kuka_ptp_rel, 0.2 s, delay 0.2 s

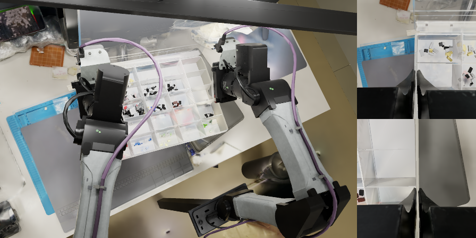R joints -10 85 73 -48 -2 -1, 334 -280 164, 48 -4 -87, -14 -99 -3, 2. L joints -29 102 89 -36 -17 -15, 419 41 188, 69 -6 -72, -12 -99 -4, 2. Camera 209 135 936, 10 -35 -93, -39 -88 28

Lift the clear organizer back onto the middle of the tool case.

R: PTP_REL {A1 -4.87, A2 1.49, A3 1.41, A4 -0.58, A5 -2.48, A6 -3.56}
R: GRIP(0.0)
L: PTP_REL {A1 -2.98, A2 4.03, A3 5.80, A4 -2.80, A5 -1.72, A6 -1.85}
L: GRIP(0.0)
